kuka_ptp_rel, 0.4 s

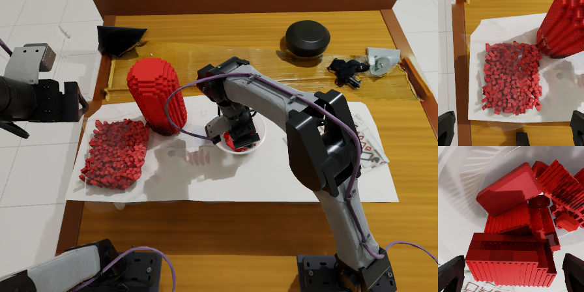R joints 38 134 113 -77 14 -66, 356 -48 62, 4 -27 -96, 97 25 -3, 77. L joints 14 75 91 -78 6 11, 277 326 308, 47 1 -88, 2 -100 0, 90. Camera -1 0 700, 44 4 -89, 2 -100 -4

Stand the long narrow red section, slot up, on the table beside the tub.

R: PTP_REL {A1 -0.08, A2 -0.41, A3 -0.64, A4 0.47, A5 -0.25, A6 -0.11}
R: GRIP(61.6)
